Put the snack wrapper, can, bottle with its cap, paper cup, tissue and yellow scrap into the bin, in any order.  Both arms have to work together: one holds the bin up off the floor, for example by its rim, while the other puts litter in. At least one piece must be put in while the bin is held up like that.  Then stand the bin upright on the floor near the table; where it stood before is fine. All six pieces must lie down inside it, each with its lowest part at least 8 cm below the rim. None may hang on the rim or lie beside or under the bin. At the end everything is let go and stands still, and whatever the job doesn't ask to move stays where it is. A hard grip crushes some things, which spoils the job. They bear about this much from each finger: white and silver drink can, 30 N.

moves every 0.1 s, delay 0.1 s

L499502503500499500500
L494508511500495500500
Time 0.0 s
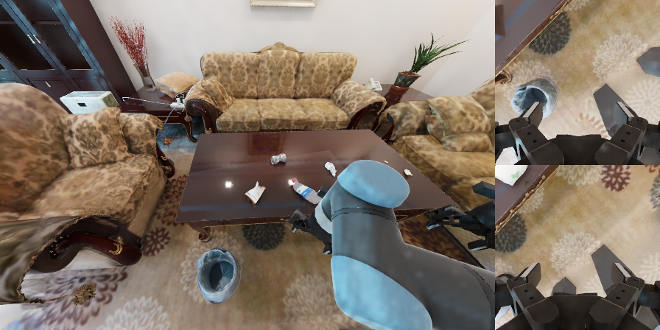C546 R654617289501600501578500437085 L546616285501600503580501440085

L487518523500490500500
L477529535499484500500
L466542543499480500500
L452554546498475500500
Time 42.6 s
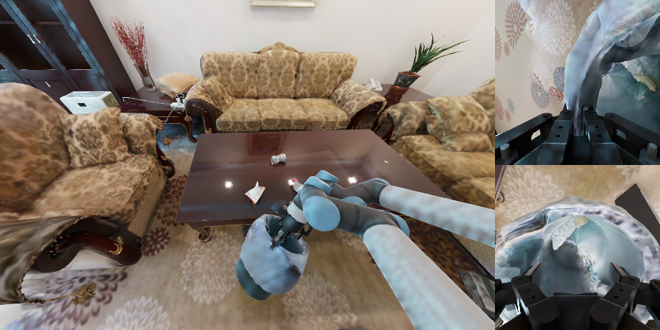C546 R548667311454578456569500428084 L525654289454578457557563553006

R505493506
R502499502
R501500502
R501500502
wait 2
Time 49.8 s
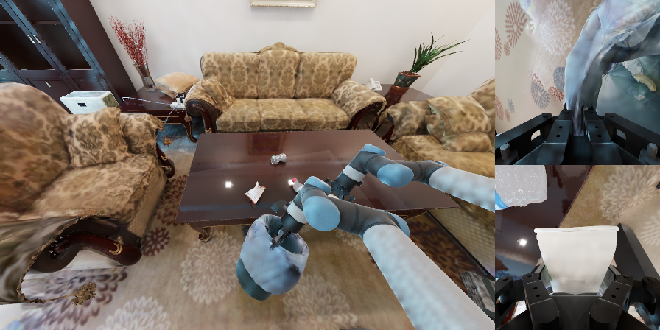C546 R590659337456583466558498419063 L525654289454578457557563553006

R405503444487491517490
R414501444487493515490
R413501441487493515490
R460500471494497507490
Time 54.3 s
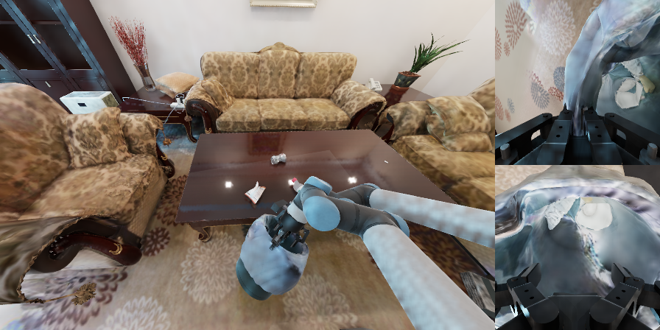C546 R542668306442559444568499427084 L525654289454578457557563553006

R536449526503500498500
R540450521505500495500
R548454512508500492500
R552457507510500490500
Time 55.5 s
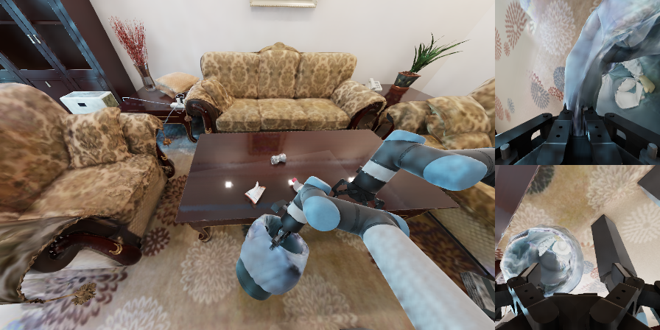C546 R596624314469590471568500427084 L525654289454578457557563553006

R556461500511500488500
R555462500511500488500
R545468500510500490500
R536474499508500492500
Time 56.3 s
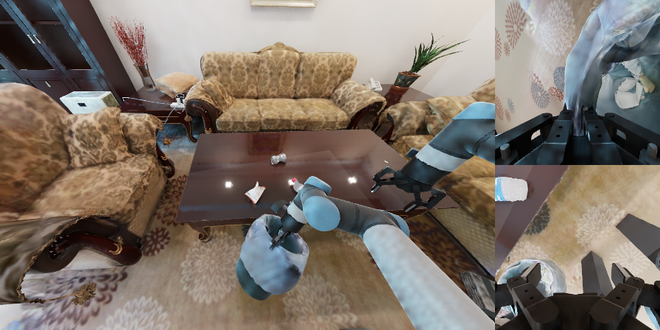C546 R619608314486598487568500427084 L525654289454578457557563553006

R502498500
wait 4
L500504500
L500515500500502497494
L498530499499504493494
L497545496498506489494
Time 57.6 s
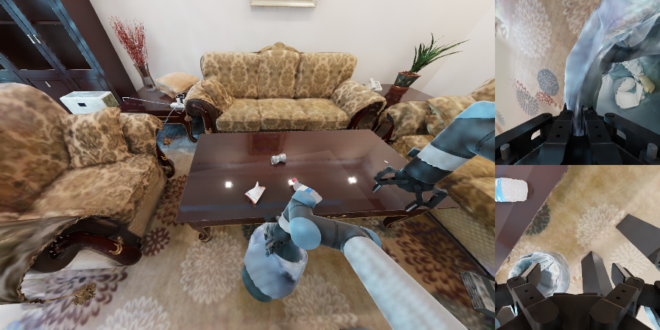C546 R620608314486598487568500427084 L522679287467586461575549544006

L493554480501512485494
L493546480501511487494
L494538480501510489494
L495527484501508492494
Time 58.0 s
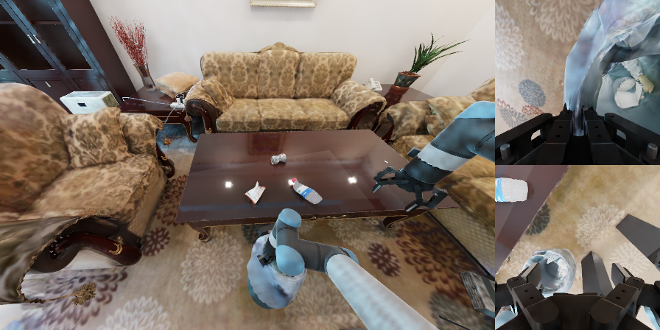C546 R620608314486598487568500427084 L520696280477592467588534533006

L498517488501505494494
L499508494500502497494
L500503497
L500501498
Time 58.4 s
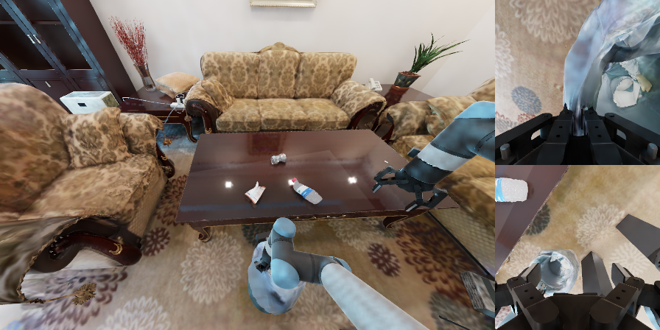C546 R620608314486598487568500427084 L519700277480593469591529530006

L500501499
hold
L500503501500501500494
L499509508501503498494
L497519516502506495494
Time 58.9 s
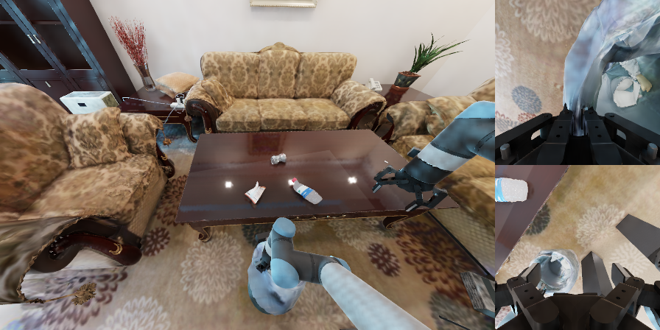C546 R620608314486598487568500427084 L519701278480593469591529529006

L495530524503509492494
L492539529504511490494
L489547532506513489494
L486552532507515489494
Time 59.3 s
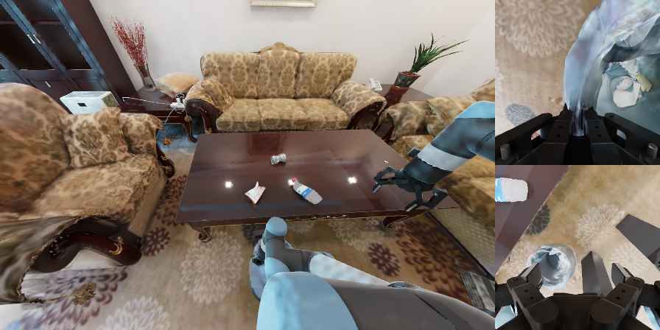C546 R620608314486598487568500427084 L517714288488596476597517518006

L483557530508516490494
L480559526508517491494
L479559521509517492494
L480556514509516493494
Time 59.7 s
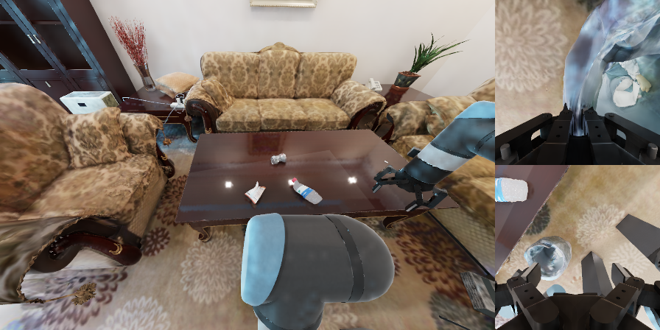C546 R620608314486598487568500427084 L510735297495599488600504498006

L481550508509514495494
L483543504507512496494
L487532502506510498494
L493521501504506499494
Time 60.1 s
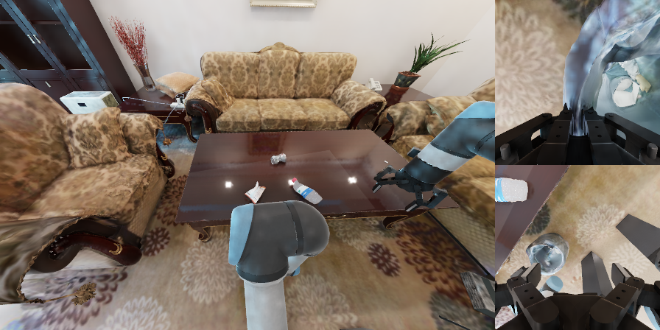C546 R620608314486598487568500427084 L504750299499600497599500483006

L497509500502503500494
L499503500
hold
hold
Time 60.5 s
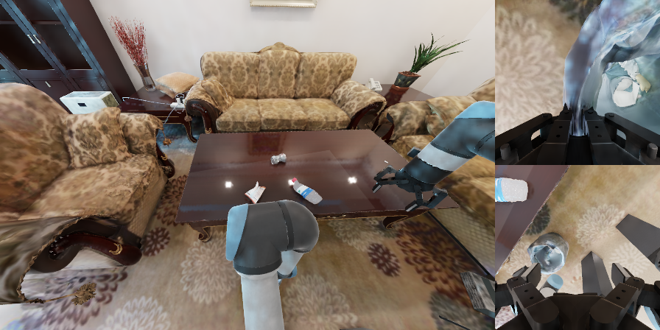C546 R620608314486598487568500427084 L503753299500600500598500479006

hold
L500503501
L500506501
L500509501
L500509501
L500510501
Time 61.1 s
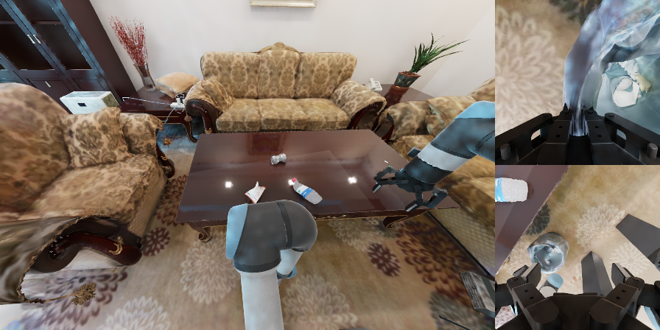C546 R620608314486598487568500427084 L503756300500600500598500479006

L500509500
L500510500
L500509500
L500507500500500499534
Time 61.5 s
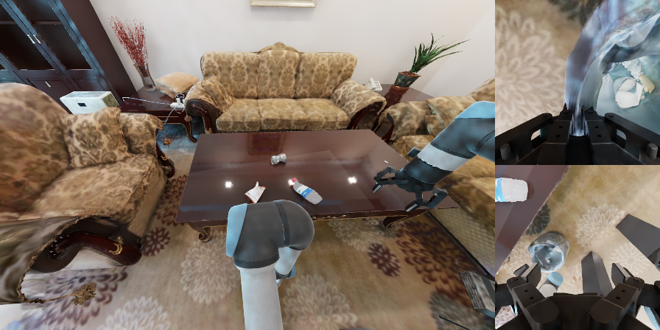C546 R620608314486598487568500427084 L503759300500600500598500479006

L501504499500500499534
L501502499500500500534
L500501499500500500522
L500501498499500500510
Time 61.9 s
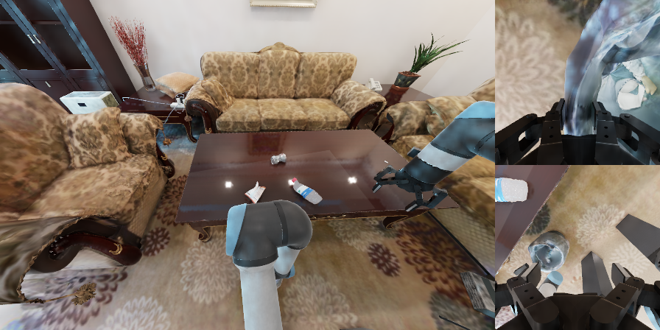C546 R620608314486598487568500427084 L503759300500600501598500479040

L500501498
hold
hold
hold
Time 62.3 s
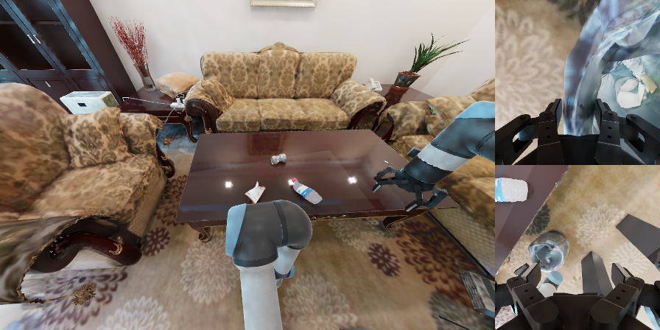C546 R620608314486598487568500427084 L503760300500600500598499479040

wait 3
L500489500
L500478500
L500460500
L500450501501501500500
L500441501503505499510
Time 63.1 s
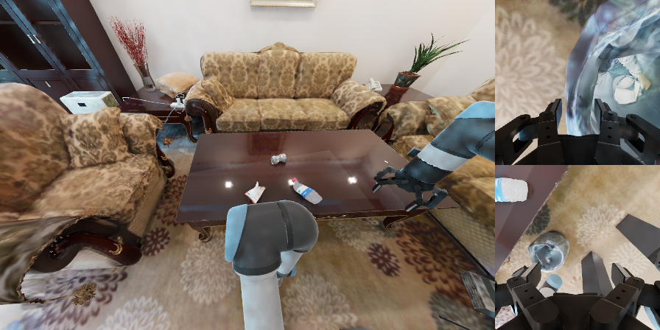C546 R620608314486598487568500427084 L503748300501600500598499479040

L501440501505509498510
L501439500506513497521
L501439500507514497512
L500439501507515496523
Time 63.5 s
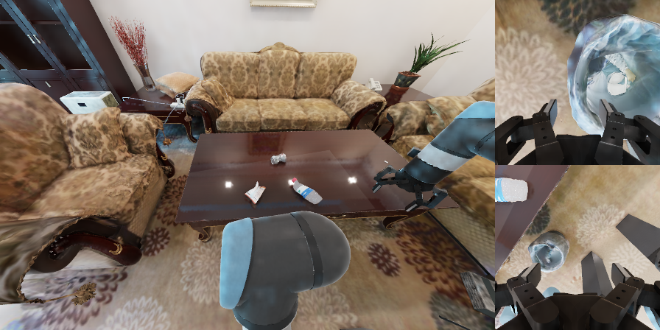C546 R620608314486598487568500427084 L503727300504600506594498466061

L500439501507515496513
L501441508507516496522
L503442515508517496511
L505449526508517496510
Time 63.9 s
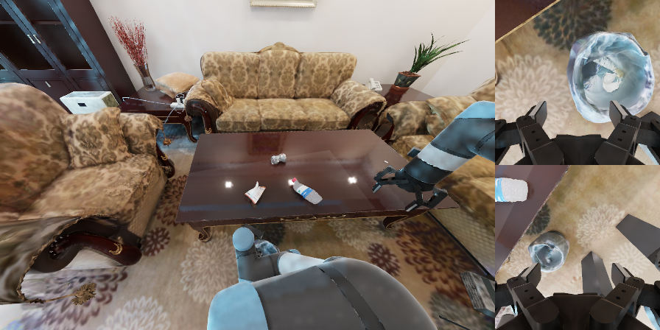C546 R620608314486598487568500427084 L504706303511599513585498448085

L505454533508516496500
L505467532506512497500
L504475527505510498500
L502487514503505499500
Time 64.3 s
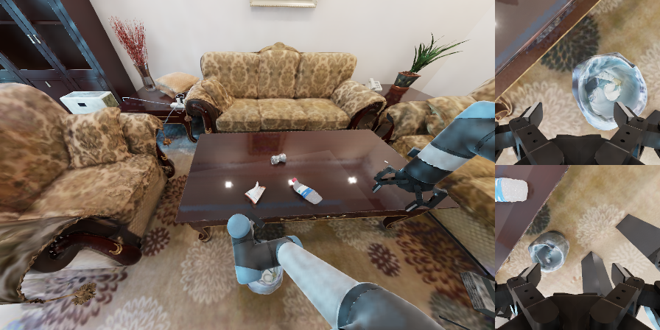C546 R620608314486598487568500427084 L506694313517597518575499434085

L501493507
L500497501
L500498501
L500498501
L500498501
hold
L500497508
L500493528
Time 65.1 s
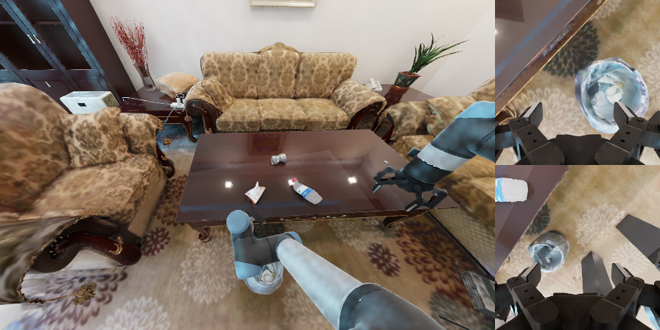C546 R620608314486598487568500427084 L506692316518596519574500433085

L502488557
L505483581
L510479596
L514476600
